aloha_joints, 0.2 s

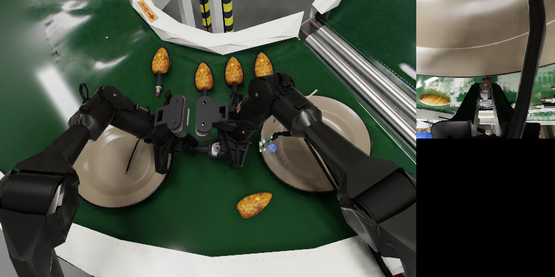R joints 36 134 -116 22 64 -63, 395 60 43, 2 44 -90, -100 1 -1, 45. L joints -6 120 -83 -45 63 110, 395 122 26, 0 -64 -76, 100 -1 0, 14. Camera -12 -6 856, 46 10 -88, 4 -99 -10
[-0.098, 2.098, -1.445, -0.787, 1.094, 1.911, 0.17, 0.624, 2.335, -2.030, 0.391, 1.115, -1.096, 0.52]

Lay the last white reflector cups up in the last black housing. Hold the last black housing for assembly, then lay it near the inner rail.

[-0.098, 2.098, -1.445, -0.787, 1.094, 1.911, 0.00, 0.603, 2.220, -1.902, 0.438, 1.153, -1.247, 0.63]
